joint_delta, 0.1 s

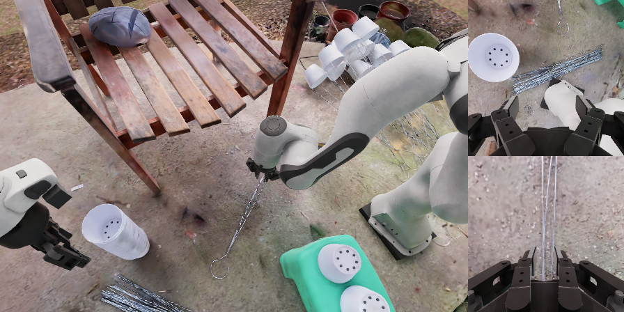R joints 40 15 8 -140 -4 154 60, 321 -118 79, -1 0 -100, -80 -60 1, 24. L joints -7 -47 -3 -138 -11 79 11, 231 395 442, -24 -10 -97, -88 -41 26, 73. Camera 18 156 969, 42 -22 -88, -45 -89 0

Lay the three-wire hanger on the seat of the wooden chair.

R502515497502495513504500 L500500500500500500500501
